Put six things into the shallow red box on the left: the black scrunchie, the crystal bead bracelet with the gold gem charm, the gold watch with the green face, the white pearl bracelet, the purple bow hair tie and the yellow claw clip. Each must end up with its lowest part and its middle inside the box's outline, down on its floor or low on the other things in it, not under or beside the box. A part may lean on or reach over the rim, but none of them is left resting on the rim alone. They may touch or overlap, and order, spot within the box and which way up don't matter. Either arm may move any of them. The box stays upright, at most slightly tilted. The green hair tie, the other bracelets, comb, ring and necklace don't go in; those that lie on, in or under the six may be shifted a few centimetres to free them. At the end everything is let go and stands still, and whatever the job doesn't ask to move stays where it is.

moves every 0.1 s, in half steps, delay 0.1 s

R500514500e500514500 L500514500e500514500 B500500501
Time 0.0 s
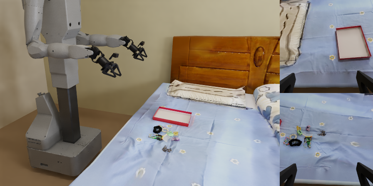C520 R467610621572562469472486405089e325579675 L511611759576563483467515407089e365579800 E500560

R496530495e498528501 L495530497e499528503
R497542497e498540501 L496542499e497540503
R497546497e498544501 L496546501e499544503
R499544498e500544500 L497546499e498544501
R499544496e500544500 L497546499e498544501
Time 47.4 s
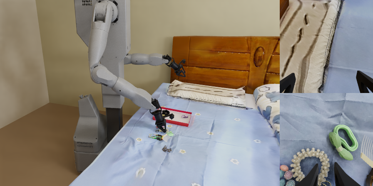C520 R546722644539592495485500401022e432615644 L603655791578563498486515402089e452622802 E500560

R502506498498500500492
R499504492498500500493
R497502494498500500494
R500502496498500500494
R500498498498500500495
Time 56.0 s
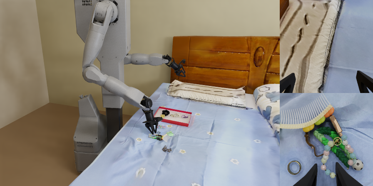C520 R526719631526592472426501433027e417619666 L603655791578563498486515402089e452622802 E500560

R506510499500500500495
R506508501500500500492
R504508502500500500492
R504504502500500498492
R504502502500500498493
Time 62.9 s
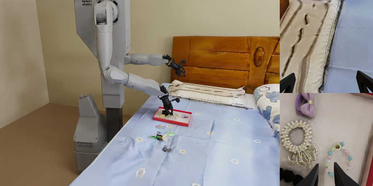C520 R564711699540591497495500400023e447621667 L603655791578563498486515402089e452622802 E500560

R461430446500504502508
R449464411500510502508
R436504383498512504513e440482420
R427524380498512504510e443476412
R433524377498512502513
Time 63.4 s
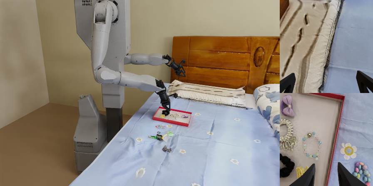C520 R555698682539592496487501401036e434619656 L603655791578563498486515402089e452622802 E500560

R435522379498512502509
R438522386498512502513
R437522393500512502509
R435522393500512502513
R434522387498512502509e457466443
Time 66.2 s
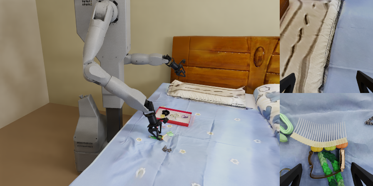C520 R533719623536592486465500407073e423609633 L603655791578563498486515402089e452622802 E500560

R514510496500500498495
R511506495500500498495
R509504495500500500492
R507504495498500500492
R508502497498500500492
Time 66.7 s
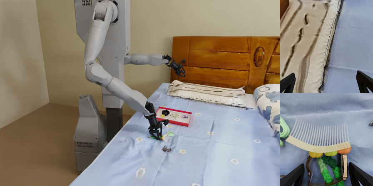C520 R535722623536592487464501407064e426609634 L603655791578563498486515402089e452622802 E500560

R506500497498498500492
R506500497500498500492
R504498496500500500492
R500496498498500500495
R496494498498500500495
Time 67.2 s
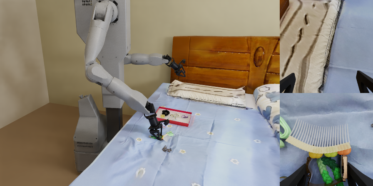C520 R535722623536592487464500407058e426610634 L603655791578563498486515402089e452622802 E500560

R488488501500500500506
R483484506
R472476501
R470470500
R482446498
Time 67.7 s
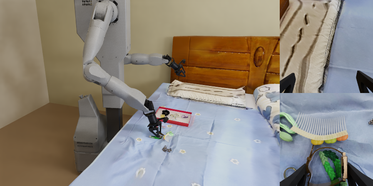C520 R533717625537592487465500406058e422608633 L603655791578563498486515402089e452622802 E500560

R491428495
R497436494e468488488
R497454494e477492493
R492482501
R490500503
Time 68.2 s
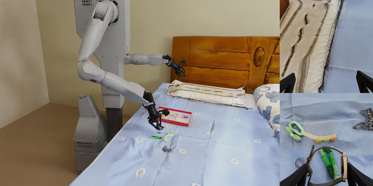C520 R533702624537592486464500407058e415605630 L603655791578563498486515402089e452622802 E500560

R492504503
hold
hold
hold
hold
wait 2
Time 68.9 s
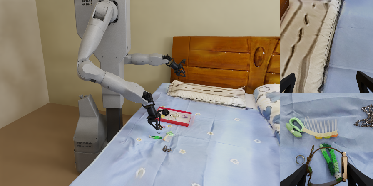C520 R532703624537592486465500406058e415605631 L603655791578563498486515402089e452622802 E500560

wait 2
R514502516500498500500
R530502537500494500500
R554504568500490500500
R583496589500490496500
R596492597502490496500
R594494598502488496500
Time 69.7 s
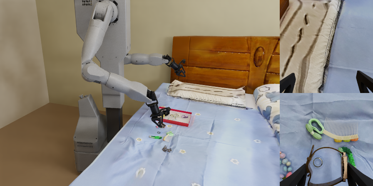C520 R540704638536593488471499404058e422609635 L603655791578563498486515402089e452622802 E500560

R592494594502488496500e578526533
R589496590500488498500e580522533
R591494588500488498500
R596492593502490496500
R594492596502488496500
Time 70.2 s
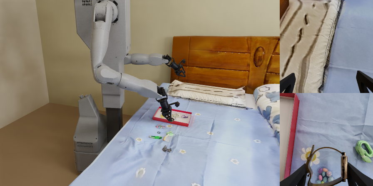C520 R559704661537593493482500402058e439615644 L603655791578563498486515402089e452622802 E500560

R592492598500488498500
R590498598500488498500
R592502598502486498500e600498547
R580524579502490498500e593494541
R571540554502494496500
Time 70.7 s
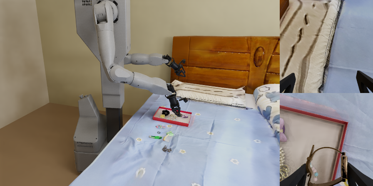C520 R577707684538593497493499400058e459617656 L603655791578563498486515402089e452622802 E500560

R549550524
R530552513
R517542506
R512530503
R511516505
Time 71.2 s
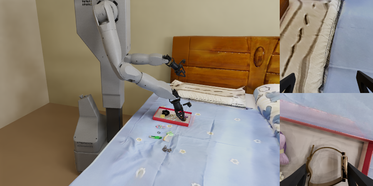C520 R584719687538592497494500400058e472615664 L603655791578563498486515402089e452622802 E500560

R513506509
R513498507500500498515
R513496507500500498515
R509496507500498498510
R507498505
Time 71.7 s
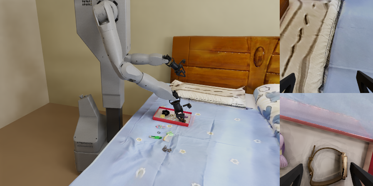C520 R585720688538592498494500400071e473615665 L603655791578563498486515402089e452622802 E500560

R506498503
R506500503
R506498503
R504498504
hold
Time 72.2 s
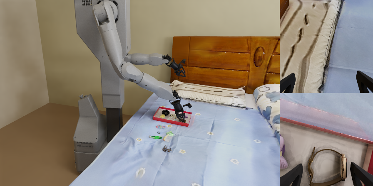C520 R585720688539592497494499400071e474615665 L603655791578563498486515402089e452622802 E500560

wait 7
R500504498
hold
hold
hold
R492480501
R482458500
R463426508502500498500
R440418503500502498500
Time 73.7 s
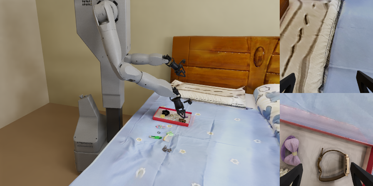C520 R586711691541591498496500400071e469615663 L603655791578563498486515402089e452622802 E500560

R421418515499500494510
R417420534501500490510
R420424542501500490511
R424428539501500490507
R443446529501498492507e441502481
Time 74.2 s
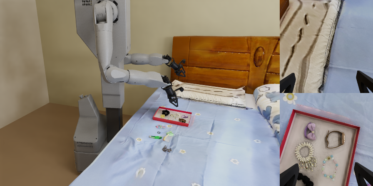C520 R571688698549587497495499400084e449618656 L603655791578563498486515402089e452622802 E500560

R459462513501500494500e459498481
R479488494
R493498491
R498502496
R497504494
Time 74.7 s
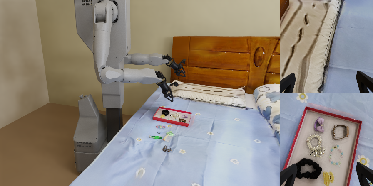C520 R564682702552586498495500400089e440618654 L603655791578563498486515402089e452622802 E500560

R497504494
R497504494
R500502496
hold
hold
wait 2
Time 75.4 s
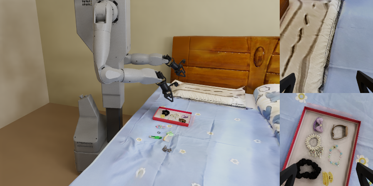C520 R564682701552586497495500400089e440618654 L603655791578563498486515402089e452622802 E500560

hold
hold
hold
hold
hold
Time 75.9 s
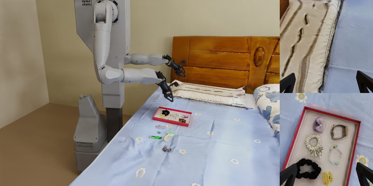C520 R564682701552586497495500400089e440618654 L603655791578563498486515402089e452622802 E500560

hold
hold
hold
hold
hold
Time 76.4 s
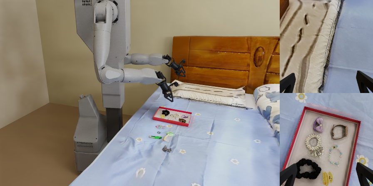C520 R564682701552586497495500400089e440618654 L603655791578563498486515402089e452622802 E500560

done
